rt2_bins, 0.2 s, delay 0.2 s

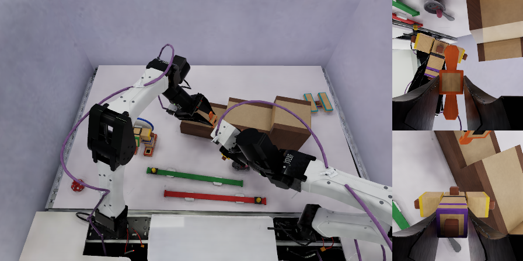R 233 -75 158, 69 44 -58, 71 -57 42, 31. L 317 2 181, -23 -64 -73, 88 -46 12, 31. Camera -110 32 836, 51 2 -86, 1 -100 -2

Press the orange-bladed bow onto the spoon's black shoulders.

0 134 125 135 110 107 128 255 128 128 128 128 128 128 255
